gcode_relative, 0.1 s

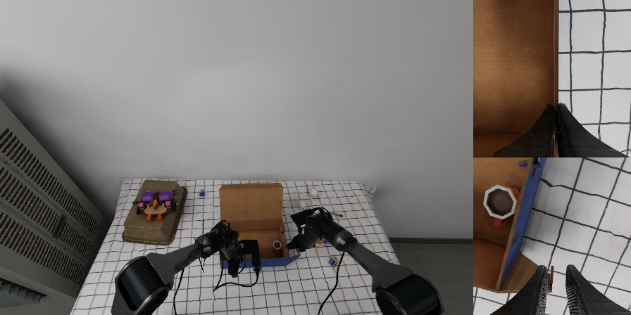R 262 -187 108, 8 4 -100, 38 -92 -1, 15. L 215 45 88, 1 -17 -99, -100 -6 -1, 3. Camera -67 48 936, 69 1 -73, 1 -100 0

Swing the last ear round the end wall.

T1 G91 G1 X0.0 Y0.0 Z0.0 A0.0 B-0.2 C-0.6 S19.6
T2 G91 G1 X0.0 Y0.0 Z0.0 A0.0 B0.0 C0.0 S0.0
